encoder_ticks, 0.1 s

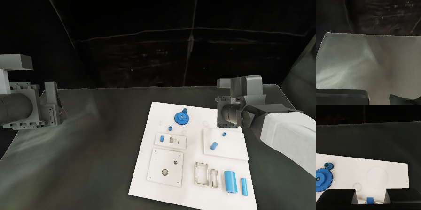R joints -1 85 54 -18 5 3, 362 -268 79, 65 -10 -75, -12 -99 3, 9. L joints -1 73 72 -43 -1 1, 334 249 215, 73 1 -69, -1 -100 -2, 74. Camera 86 -31 546, 63 -3 -78, -7 -100 -2
2037,3016,2660,1841,2105,2088,9,2041,2873,2869,1560,2037,2056,74

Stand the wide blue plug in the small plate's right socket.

2107,2996,2678,1788,2203,2164,0,2041,2873,2869,1560,2037,2056,74
